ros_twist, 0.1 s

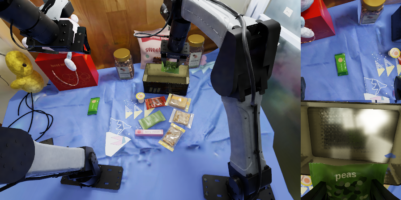R 408 -16 147, 9 13 -99, 2 -99 -13, 45. L 275 278 301, 50 1 -86, 0 -100 -1, 98. Camera -76 -2 542, 60 10 -79, 10 -99 -5

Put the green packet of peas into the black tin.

right_twist: {linear: {x: 0.069, y: 0.107, z: -0.056}, angular: {x: 0.17, y: -0.19, z: -0.06}}
right_gripper: {position: 0.000}
left_twist: {linear: {x: 0.000, y: 0.000, z: 0.000}, angular: {x: 0.00, y: 0.00, z: 0.00}}
left_gripper: {position: 0.098}
